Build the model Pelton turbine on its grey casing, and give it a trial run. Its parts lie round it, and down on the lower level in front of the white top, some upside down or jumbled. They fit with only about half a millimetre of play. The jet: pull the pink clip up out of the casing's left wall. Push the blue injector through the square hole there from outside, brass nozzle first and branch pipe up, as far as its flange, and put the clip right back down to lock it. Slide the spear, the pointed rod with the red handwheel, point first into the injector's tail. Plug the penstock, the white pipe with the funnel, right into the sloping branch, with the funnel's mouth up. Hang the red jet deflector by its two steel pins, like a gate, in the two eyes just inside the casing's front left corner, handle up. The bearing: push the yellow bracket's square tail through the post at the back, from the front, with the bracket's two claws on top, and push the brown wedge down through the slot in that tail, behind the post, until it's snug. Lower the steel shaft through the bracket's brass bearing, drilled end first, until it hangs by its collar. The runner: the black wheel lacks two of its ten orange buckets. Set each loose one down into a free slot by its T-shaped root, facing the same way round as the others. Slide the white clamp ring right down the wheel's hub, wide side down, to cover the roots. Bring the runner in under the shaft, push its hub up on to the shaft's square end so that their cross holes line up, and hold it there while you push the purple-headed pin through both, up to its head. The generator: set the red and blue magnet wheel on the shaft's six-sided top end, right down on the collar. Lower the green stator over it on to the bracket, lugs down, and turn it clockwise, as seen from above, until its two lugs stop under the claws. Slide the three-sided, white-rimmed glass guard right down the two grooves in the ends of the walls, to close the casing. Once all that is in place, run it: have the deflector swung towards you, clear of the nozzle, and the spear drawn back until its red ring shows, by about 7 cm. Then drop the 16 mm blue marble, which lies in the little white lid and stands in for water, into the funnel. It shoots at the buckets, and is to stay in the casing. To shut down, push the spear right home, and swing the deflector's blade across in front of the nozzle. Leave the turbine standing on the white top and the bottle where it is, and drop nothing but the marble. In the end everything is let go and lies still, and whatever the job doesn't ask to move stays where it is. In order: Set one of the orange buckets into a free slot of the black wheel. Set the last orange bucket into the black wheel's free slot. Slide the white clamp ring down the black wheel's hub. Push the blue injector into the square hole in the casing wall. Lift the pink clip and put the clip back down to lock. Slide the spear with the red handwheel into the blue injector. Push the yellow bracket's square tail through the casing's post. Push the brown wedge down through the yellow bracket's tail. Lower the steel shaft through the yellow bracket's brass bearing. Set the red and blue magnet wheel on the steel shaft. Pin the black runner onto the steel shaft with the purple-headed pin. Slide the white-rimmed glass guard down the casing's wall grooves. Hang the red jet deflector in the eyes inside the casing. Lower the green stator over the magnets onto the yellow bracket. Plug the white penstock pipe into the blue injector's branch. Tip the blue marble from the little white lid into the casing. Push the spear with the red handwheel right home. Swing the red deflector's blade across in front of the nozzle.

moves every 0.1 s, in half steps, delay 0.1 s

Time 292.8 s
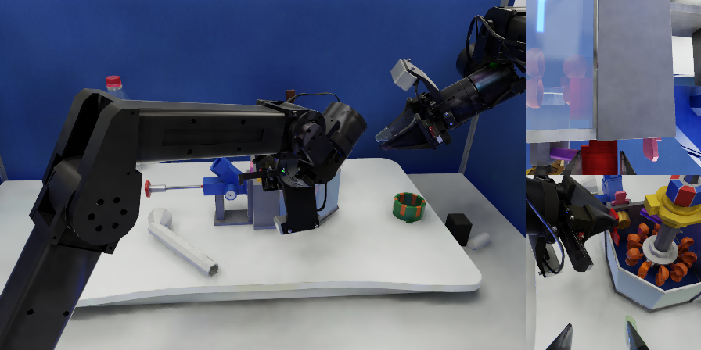C528 R549571402420558516522504597041 L507590412474552581404498471032

R545546521505540486525 L509458456502498496500
R545546523507542490512 L483466447488496491500
R545544523506544492500 L451476453477494485500
R545540523508544494500 L430498470469490482500
